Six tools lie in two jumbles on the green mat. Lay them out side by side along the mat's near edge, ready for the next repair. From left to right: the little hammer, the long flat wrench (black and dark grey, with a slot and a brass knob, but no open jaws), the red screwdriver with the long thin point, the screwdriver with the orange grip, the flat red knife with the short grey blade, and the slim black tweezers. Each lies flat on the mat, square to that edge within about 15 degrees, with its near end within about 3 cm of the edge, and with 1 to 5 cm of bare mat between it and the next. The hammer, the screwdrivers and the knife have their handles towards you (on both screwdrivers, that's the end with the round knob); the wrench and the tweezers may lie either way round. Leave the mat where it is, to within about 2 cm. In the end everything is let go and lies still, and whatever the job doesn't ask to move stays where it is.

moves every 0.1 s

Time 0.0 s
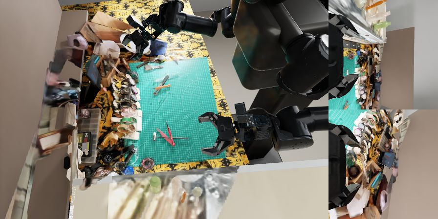C557 R452725473426558465457500590107e574689487 L523689347403524499499501600107e658649353

R509502493499506497468
R518505487498512493468
R525506478496515491475
R527505477496516491492e515501476
R527506475496515491500e513500487
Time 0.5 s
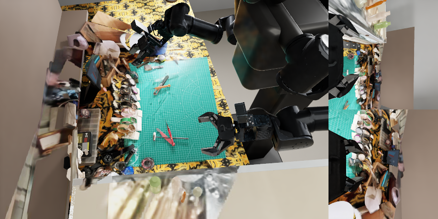C557 R461728467428566480481508598076e579690476 L523689347403524499499501600107e658649353

R528507477497513490500
R527508477497512489500
R526508478497511488500
R526509480498509488500
R525510481499508488500
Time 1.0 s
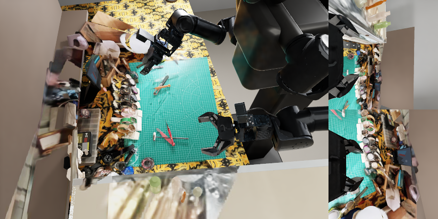C557 R475732456440580491504514599076e581690474 L523689347403524499499501600107e658649353

R525513482501505486500
R525515482502501483500e484502502
R518513484503495484500e475502500
R513513490504491485500
R509510494505489486500
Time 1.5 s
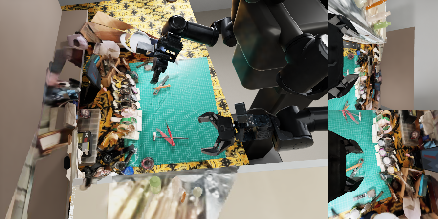C557 R487739448466594494501507600076e572691475 L523689347403524499499501600107e658649353

R506508496505488488500
R504508502505486489500
R506509505506485489500e463492536
R505508508507485490500
R504507508506487491500
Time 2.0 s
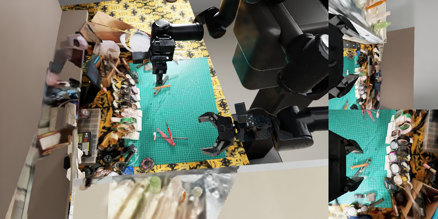C557 R491743448487599495479502598076e556688486 L523689347403524499499501600107e658649353

R502505507505490493500e471484533
R502504509505491494500e475485527
R504503507504491494500
R504503507503491495500
R503502506503492496500
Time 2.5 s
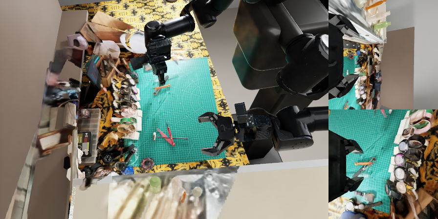C557 R494745450498600499464501593076e546682496 L523689347403524499499501600107e658649353

R501501504502496497500e487490511
R498500503e492493509
R498500503
hold
hold
hold
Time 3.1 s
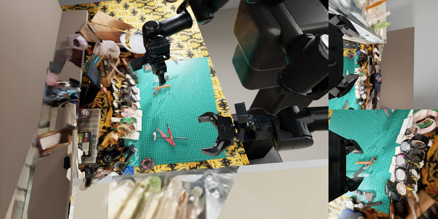C557 R494745451500600500462500592076e542680498 L523689347403524499499501600107e658649353

R500500501500500500469
R500500501500500500469
R500500501500500500477
R500500501500500500493
hold
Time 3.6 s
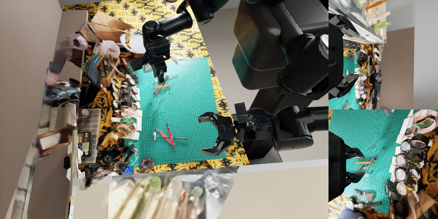C557 R494745451500600500462500592045e542680498 L523689347403524499499501600107e658649353

hold
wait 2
R498505497
R497510494
R498510491500501500500
R499507492e493494507
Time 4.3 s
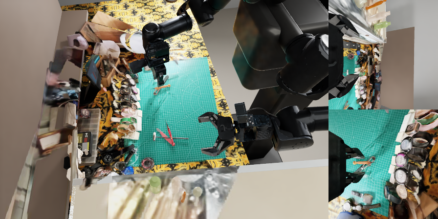C557 R494749449500600500463500593045e542681496 L523689347403524499499501600107e658649353

R499507494e491490513
R497507502
R498506500
R500507498
R500506497e492492509
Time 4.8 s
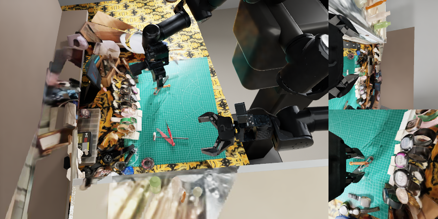C557 R493752449500600500463500593045e540678499 L523689347403524499499501600107e658649353

R500503496e492492509
R498500502
hold
hold
hold
R501505499
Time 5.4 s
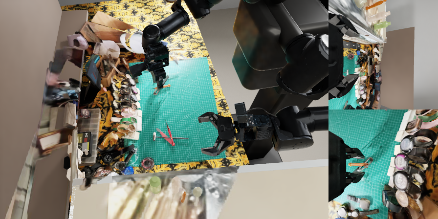C557 R493753448500600500462500593045e537676501 L523689347403524499499501600107e658649353

R501510498
R502511498
R503509497e496496503
R502506498e495495505
R500503502
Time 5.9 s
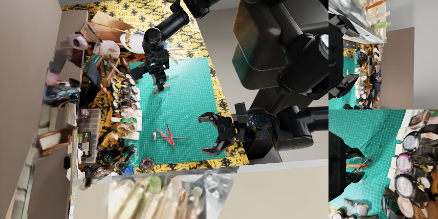C557 R493757448500600500462500593045e536676501 L523689347403524499499501600107e658649353

R499501501500499500460
R500501500500500500460
R500500501500500500467
R500500501500500500486
R500500501500500500492
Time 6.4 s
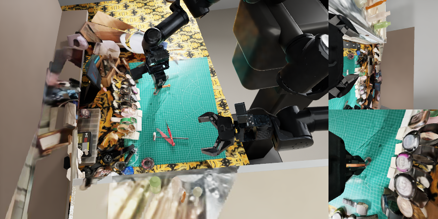C557 R493757448500600500462500593009e536675501 L523689347403524499499501600107e658649353

R500500500500500500492
R500500500500500500492
R500490500
R501481500
R499470500
R500464501
R499476501e493488514
